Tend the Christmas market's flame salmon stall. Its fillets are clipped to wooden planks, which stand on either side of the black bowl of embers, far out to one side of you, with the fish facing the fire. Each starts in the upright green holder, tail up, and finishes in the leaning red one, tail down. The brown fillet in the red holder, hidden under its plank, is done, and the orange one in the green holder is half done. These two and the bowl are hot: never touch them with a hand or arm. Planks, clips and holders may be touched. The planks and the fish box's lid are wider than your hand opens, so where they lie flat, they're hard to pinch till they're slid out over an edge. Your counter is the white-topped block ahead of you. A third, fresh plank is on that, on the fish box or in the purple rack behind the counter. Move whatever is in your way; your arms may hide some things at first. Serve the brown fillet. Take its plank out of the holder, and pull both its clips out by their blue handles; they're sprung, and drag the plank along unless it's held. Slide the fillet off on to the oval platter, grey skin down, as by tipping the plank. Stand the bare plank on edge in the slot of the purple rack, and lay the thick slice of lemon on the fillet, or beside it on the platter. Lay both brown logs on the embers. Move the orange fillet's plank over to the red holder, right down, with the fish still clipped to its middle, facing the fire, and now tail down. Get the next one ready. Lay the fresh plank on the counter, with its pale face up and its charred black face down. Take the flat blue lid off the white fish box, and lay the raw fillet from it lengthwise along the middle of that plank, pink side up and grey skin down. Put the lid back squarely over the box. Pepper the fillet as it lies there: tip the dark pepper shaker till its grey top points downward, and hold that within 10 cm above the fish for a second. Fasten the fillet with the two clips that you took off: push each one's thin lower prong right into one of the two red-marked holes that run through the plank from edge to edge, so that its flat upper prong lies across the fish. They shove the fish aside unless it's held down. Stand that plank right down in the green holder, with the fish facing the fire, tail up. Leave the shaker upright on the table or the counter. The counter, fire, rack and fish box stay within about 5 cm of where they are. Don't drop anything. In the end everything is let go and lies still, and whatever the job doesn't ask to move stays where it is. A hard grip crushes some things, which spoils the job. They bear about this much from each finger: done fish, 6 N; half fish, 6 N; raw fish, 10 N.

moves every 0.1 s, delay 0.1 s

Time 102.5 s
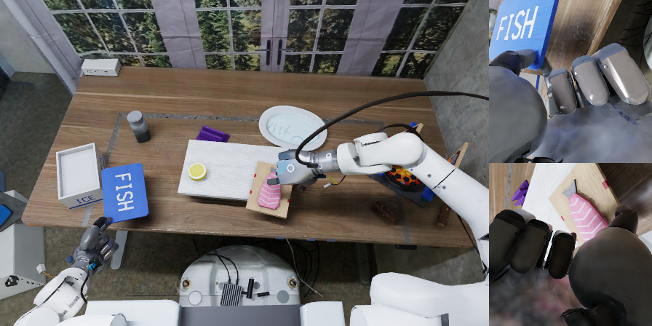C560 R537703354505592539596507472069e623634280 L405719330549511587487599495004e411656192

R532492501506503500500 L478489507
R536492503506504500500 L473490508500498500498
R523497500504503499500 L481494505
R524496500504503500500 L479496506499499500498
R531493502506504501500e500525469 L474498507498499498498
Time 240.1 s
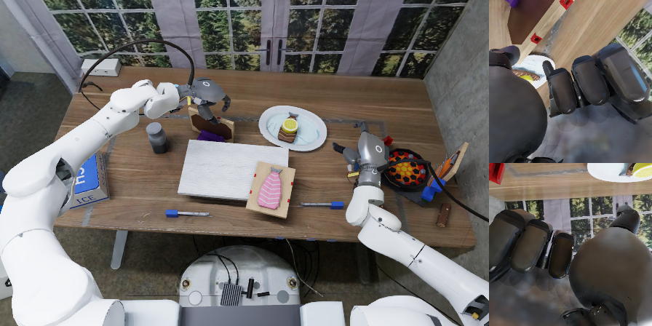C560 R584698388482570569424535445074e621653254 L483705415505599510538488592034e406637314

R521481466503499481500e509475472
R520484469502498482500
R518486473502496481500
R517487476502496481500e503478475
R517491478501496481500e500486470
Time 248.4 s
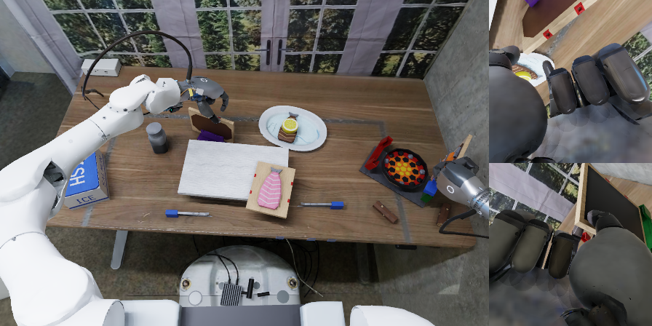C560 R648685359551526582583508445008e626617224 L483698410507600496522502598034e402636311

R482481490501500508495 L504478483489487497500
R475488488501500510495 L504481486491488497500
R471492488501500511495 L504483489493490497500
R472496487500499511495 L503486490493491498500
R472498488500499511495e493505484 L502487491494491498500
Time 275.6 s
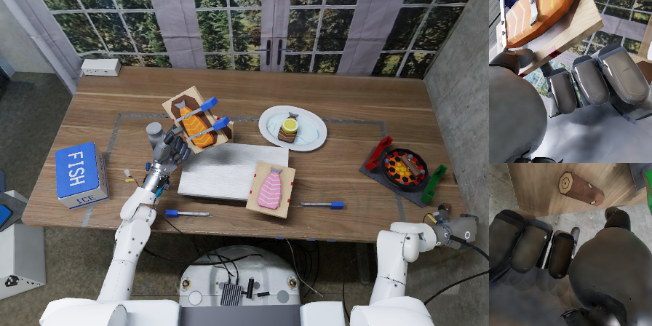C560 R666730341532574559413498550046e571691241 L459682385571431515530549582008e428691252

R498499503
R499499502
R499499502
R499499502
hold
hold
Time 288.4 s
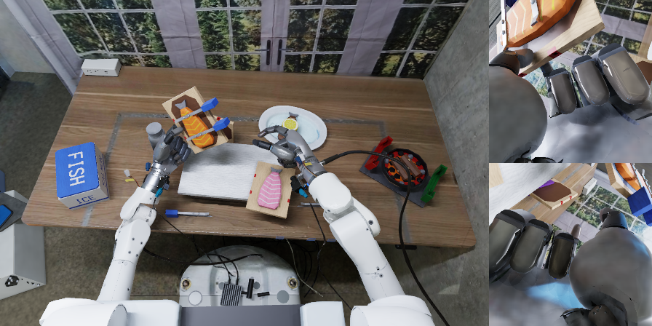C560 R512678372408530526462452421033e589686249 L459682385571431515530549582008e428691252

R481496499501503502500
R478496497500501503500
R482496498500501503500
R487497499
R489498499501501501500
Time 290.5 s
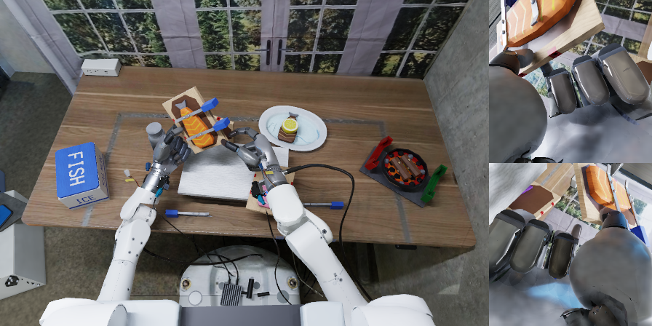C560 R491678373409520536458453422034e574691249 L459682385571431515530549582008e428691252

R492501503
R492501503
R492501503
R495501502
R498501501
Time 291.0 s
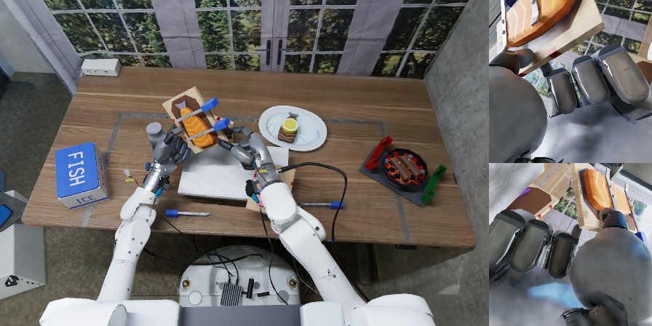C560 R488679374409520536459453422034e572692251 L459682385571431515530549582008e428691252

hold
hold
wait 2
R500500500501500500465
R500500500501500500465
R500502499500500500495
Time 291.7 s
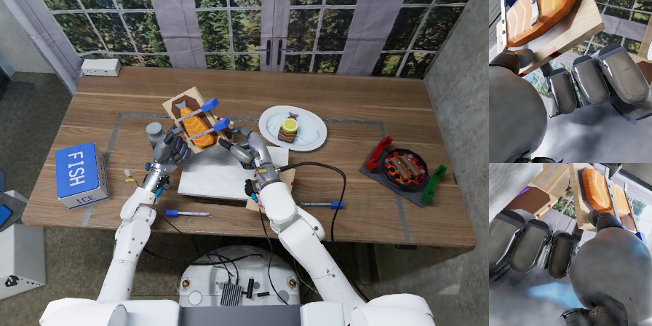C560 R488679374409520536459454421008e572692251 L459682385571431515530549582008e428691252

R500502499500500500495
R500501499500500500495
hold
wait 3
L500500500500500500533
L500499500500500500533
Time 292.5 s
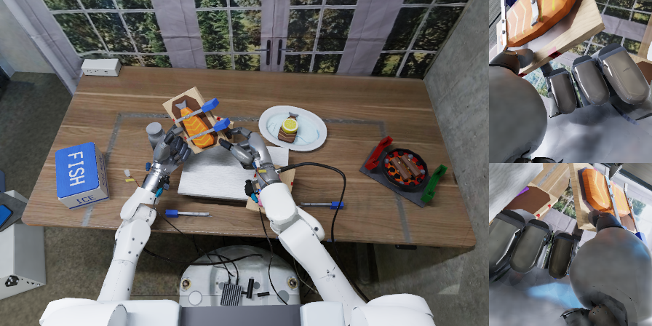C560 R488679374409520536459454421008e572692251 L459682385571431515530549582012e427691252

L493506499500500500520
R500496501 L486513497
R500496501 L478522497
R500497501 L474526496
R513497501503498494495 L483518499
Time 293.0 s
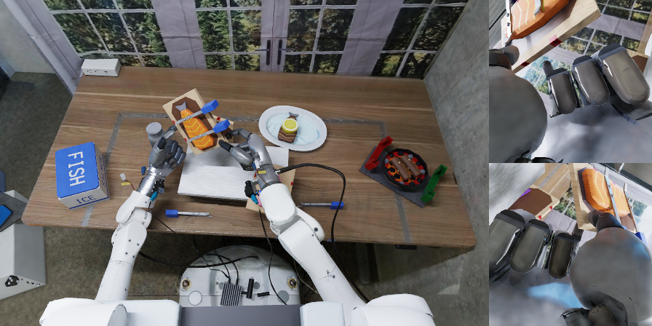C560 R488680374409520536459454422008e573691251 L453687384570430514531548582035e427690253

R527498500506497487495 L493508501
R538497502508497483495
R538497501508496482495
R538497502508497482495
R538497502508497482495
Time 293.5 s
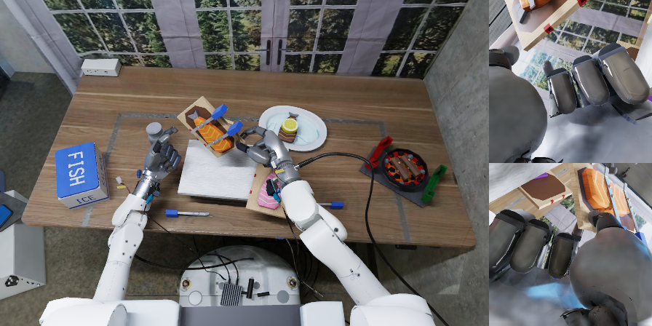C560 R501680374414538533455473415008e589685253 L450690383570431515531549582035e426690254

R537498500507496482495
R538499500507496482495
R539499501508497482495
R539500500507497482495
R538501499507496482495
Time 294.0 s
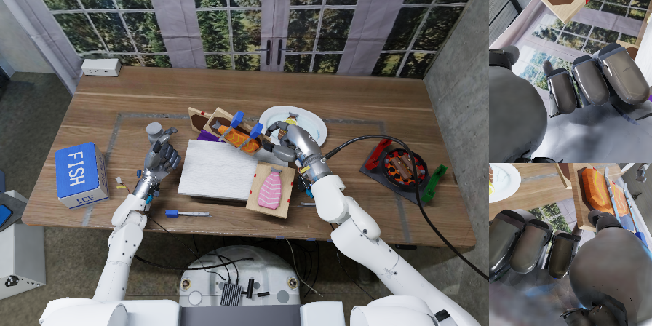C560 R519679374426558534457499410008e608672252 L450690383571431515530549582035e426690254

R539500500507497482495
R541502501507497482495
R540502501507497482495
R541503501506497481495
R540503500506497482495
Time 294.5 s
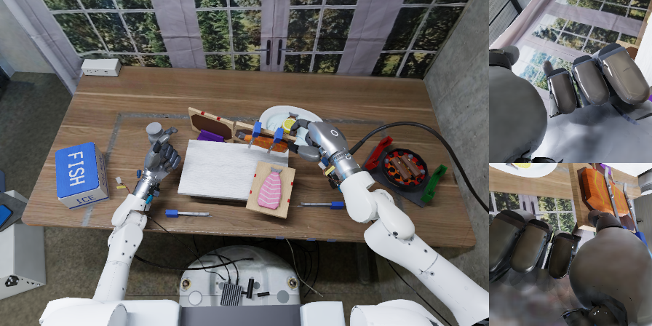C560 R536678374444574538468523408008e620655247 L450690383571431515530549582035e426690254

R541502500507497482495
R541503500507497482495
R541502500506498482495
R541502500506498482495
R541501501507497483495
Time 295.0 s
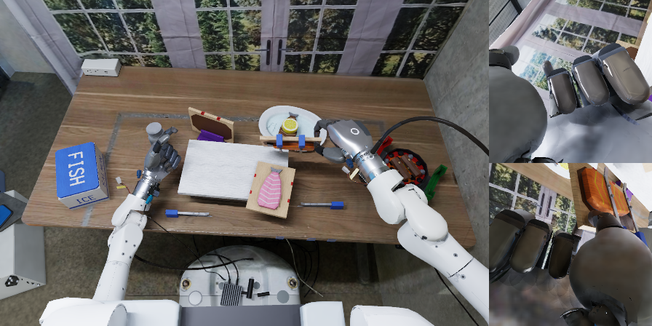C560 R554679373466582545486543411008e624645240 L450690383571431515530549582035e426690254

R542501501507497483495
R543500501507498483495
R541499501507498483495e499497488
R541498501507498483495
R541497502508498483495
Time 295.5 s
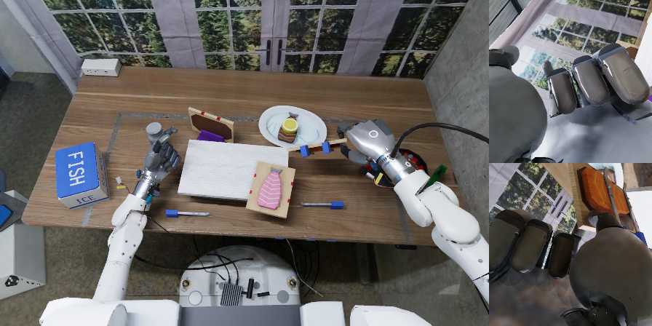C560 R572679373489583554509555417008e624641234 L450690383571431515530549582035e426690254

R541497502508497483495
R540499501507497483495
R541499501507498483495
R540498500507497483495
R540498500507497483495
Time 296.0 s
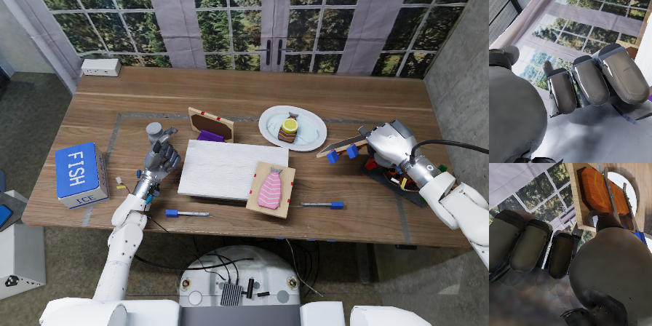C560 R590679374509575565533560427008e625639231 L450690383571431515530549582035e426690254

R541497501508497483495
R540497500508497484495
R540498500507498484495
R540498500507498483495
R539497500508497483495e499503498
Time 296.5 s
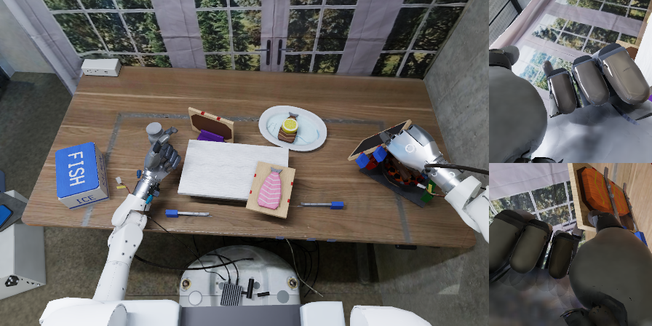C560 R608679374525560576556555438008e625637229 L450690383571431515530549582035e426690254

R537498500507497485495e499504499
R532497501506498487495
R523497502505499491495
R516502502504499493495
R512507503503499494495
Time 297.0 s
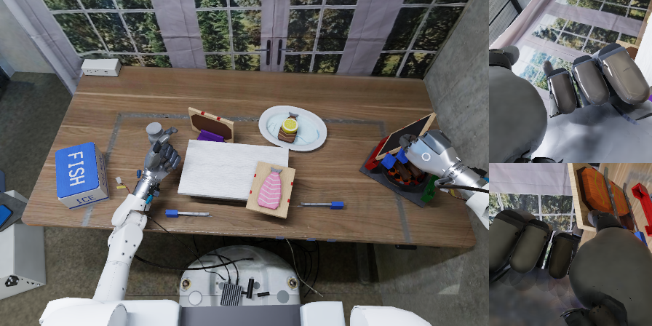C560 R623679374533545583571546447008e624638229 L450690383571431515530549582035e426690254

R508506502502499496495
R503505502
R500505503
R499506503
R499506502
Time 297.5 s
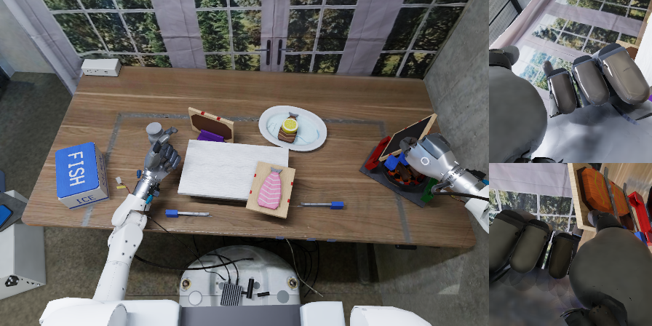C560 R625683374534542584574544448008e624639231 L450690383571431515530549582035e426690254

R500505503
R500505503
R501503503
R501501502
R502498501
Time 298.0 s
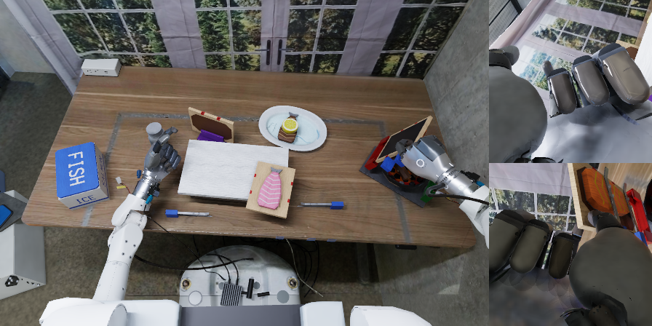C560 R624686375534542584574544449008e624639232 L450690383571431515530549582035e426690254

R502497501
R502497501
R502497501
R502498501
R502499501
hold
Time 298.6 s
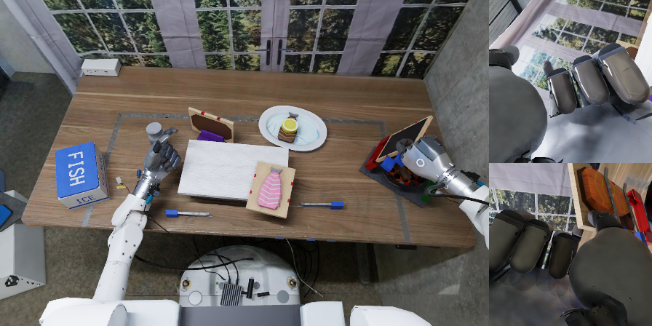C560 R624686375534541584574544449008e624639232 L450690383571431515530549582036e426690254

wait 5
R499503500499500500495
R498506501498501501495
R497508501
R497505500
R497505500
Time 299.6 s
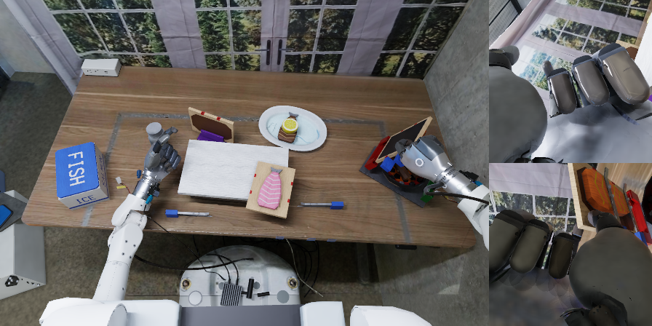C560 R624688376535543583573544447008e625639232 L450690383571431515530549582036e426690254

R498505501
R497506500
R498506499
R497505499
R497505499
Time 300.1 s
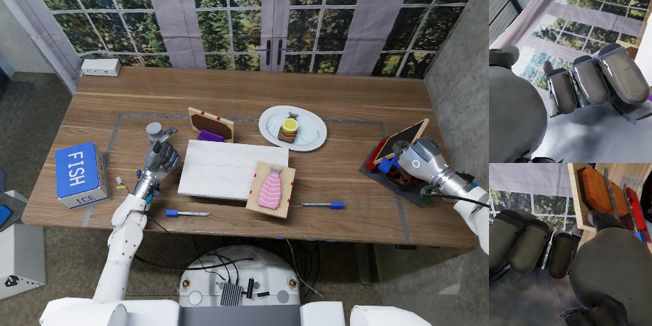C560 R623690376535543583573544447008e625640233 L450690383571431515530549582036e426690254

R498506501498500501495
R498508502497499502495
R498507502
R498507501
R498508502
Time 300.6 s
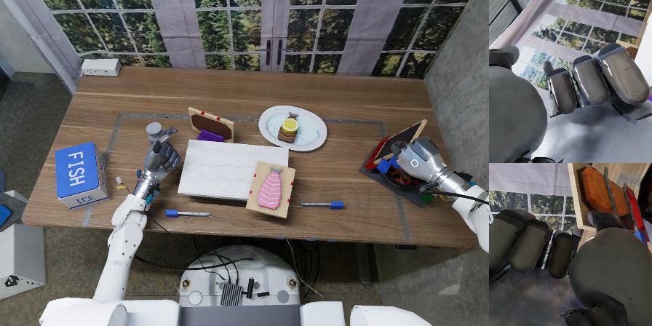C560 R623692377534545583572544447008e625640235 L450690383571431515530549582036e426690254

R498507501
R498507501499499501495
R498507502
R498507502
R497507501
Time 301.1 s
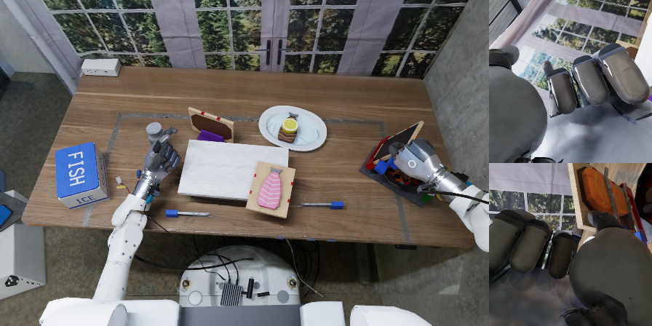C560 R623695378533546583573544447008e625641237 L450690383571431515530549582036e426690254

R498507502
R498506502499500501495
R498503501e498507500
R499502500e498506499
hold
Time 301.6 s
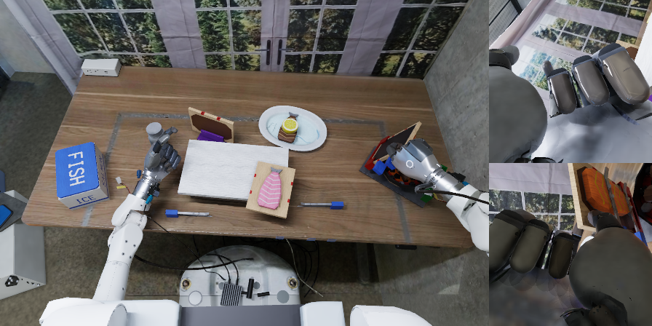C560 R622697379533546582572544446008e625642238 L450690383571431515530549582036e426690254

R499502499
R499502499
R499502499
R499502499
R499502499
R499502499
R499501499
R499501499
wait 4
R500501499500500500537
R500501499500500500537
R500501500500500500522
R501499501
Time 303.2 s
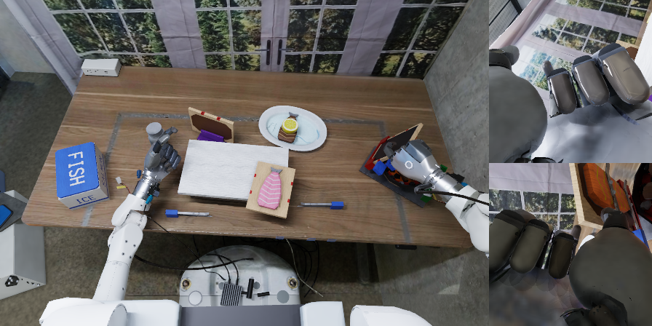C560 R622698378533547582572544446038e624642237 L450690383571431515530549582036e426690254

R501498501
R502498501
R502498501
R496491489
R490485476
R491488477499500501500
R494493482495502505500
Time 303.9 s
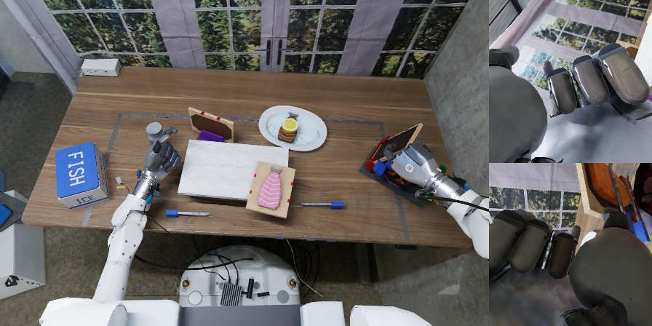C560 R619694373532547582572544447040e624642232 L450690383571431515530549582036e426690254

R495494486493504509500
R495496489491504512500
R497500492490505514500
R497502494490505514500
R496504493490505514500
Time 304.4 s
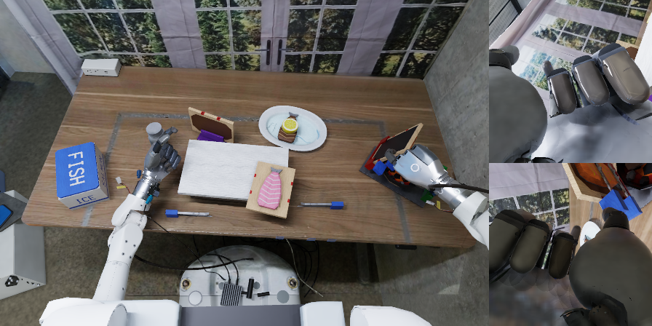C560 R616693367526565572558548435040e624639228 L450690383571431515530549582036e426690254

R495506493490505514500
R494507492490505514500
R492509492490504515500
R491510491490504515500
R490514490490505515500
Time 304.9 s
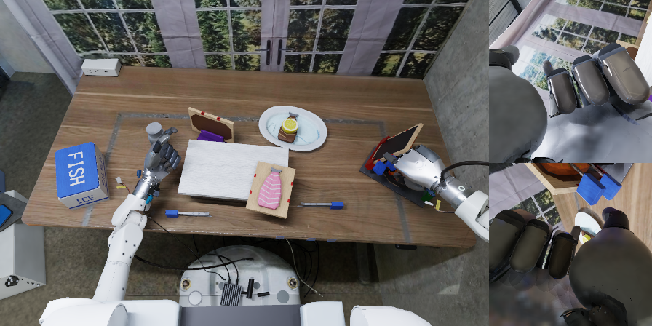C560 R612697363511582556539548422040e624638229 L450690383571431515530549582036e426690254

R488516489490504515500
R486519488490504515500
R486521489490504515500
R484524488489504516500
R484525488489504516500
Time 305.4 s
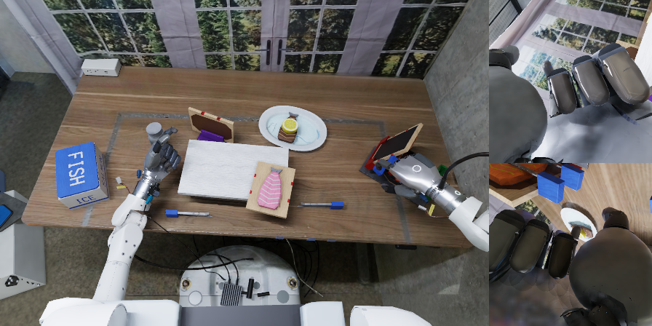C560 R605704357491591541520542411040e625639231 L450690383571431515530549582036e426690254

R483526489489504515500
R483527489489504515500
R483528490490504515500
R484529491490504515500e497514510
R483528492489504516500e496517510
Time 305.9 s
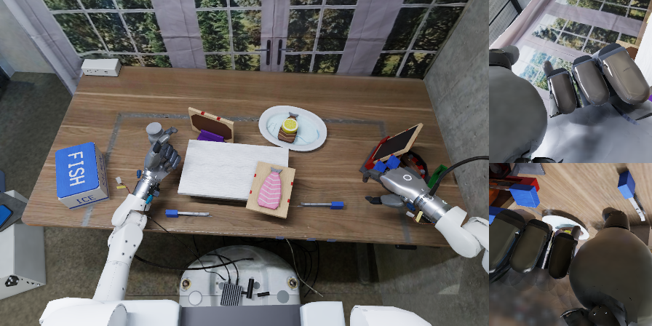C560 R597716353467591526502528404040e625641235 L450690383571431515530549582036e426690254

R484526495490505515500
R491517497494503509500
R491515497494502508500
R492514499494503509500
R491516498494503509500
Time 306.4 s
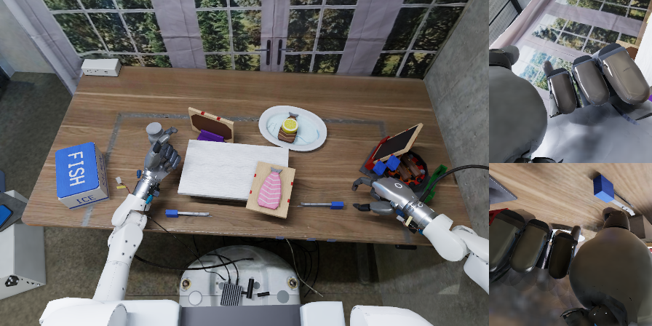C560 R591725351450585516491514401040e623647239 L450690383571431515530549582036e426690254

R494511498496502506500
R495509499497502504500
R496507500497502505500
R496508499496502505500
R496508500496502505500
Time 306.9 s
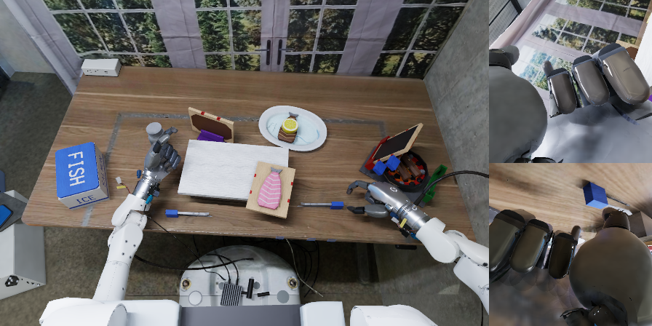C560 R588730350442581513486506401040e622651242 L450690383571431515530549582036e426690254

R496508500497502505500
R496508499497502504500
R497506499498501503500
R498503500
hold
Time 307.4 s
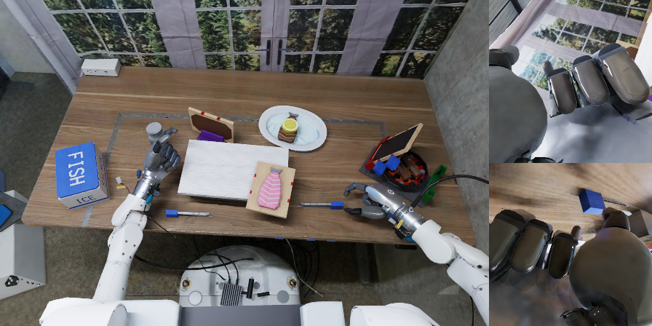C560 R587733350437577511483500401040e620654243 L450690383571431515530549582036e426690254

hold
hold
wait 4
R495506500
R491511501
R490512501
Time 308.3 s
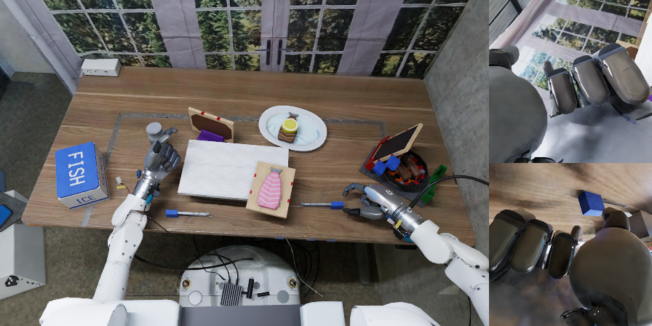C560 R586735350437577510484500401040e620656243 L450690383571431515530549582036e426690254

R495506502
R496504502
R496505502
R495506501
R495506502
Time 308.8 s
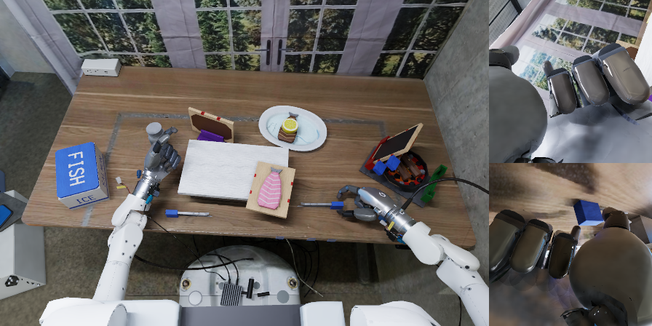C560 R583738350437577510484500401040e618659244 L450690383571431515530549582036e426690254

R496506502
R496506502
R498504501
hold
hold
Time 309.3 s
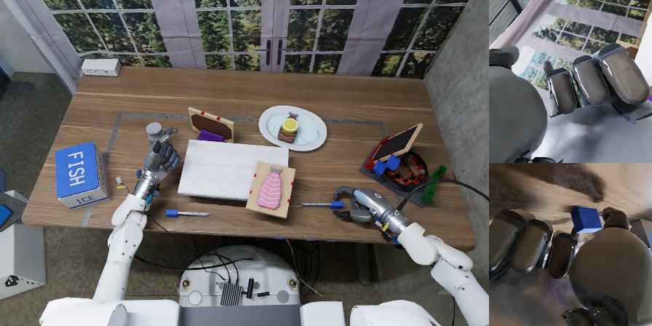C560 R581741351437577510484500401040e617661244 L450690383571431515530549582036e426690254

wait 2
R500500501500501500495
R500500501500501500495
R499499499500500500493
R500499500500500500493
R500499500500500500493
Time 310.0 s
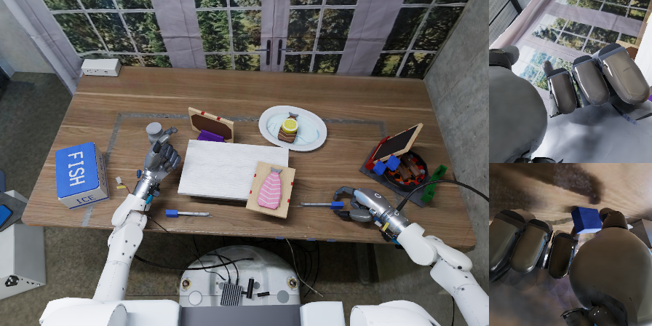C560 R581741351437577511483500401032e617661244 L450690383571431515530549582036e426690254

R500499500500500500493
R500500500500500500493
R500500500500500500493
R500500500500500500493
R500500500500500500494
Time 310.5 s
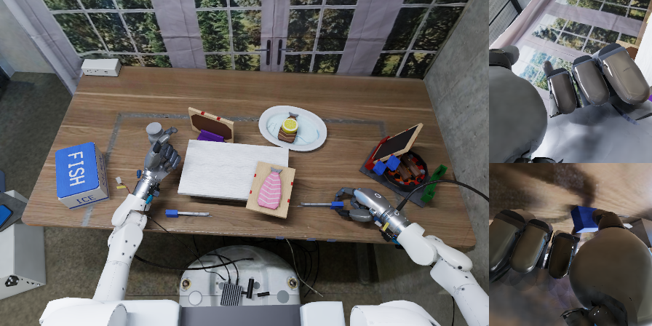C560 R581741351437577511483500401016e617660244 L450690383571431515530549582036e426690254

R500500500500500500495
R500500500500500500495
R500500500500500500495
R500500500500500500495
R500500500500500500507
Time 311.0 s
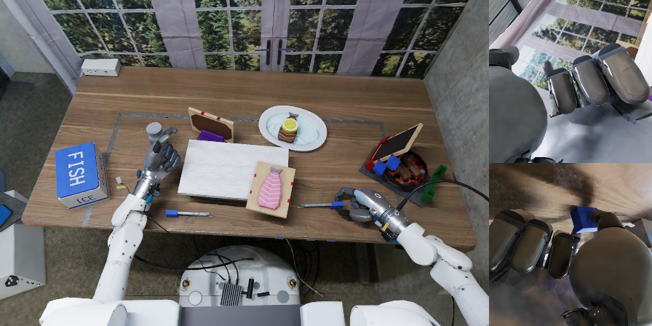C560 R581741351437577511483500401014e617660244 L450690383571431515530549582036e426690254

hold
hold
hold
R500486498500501500490 L506498499504502505471
R500471496500502500490 L512496499508503510471
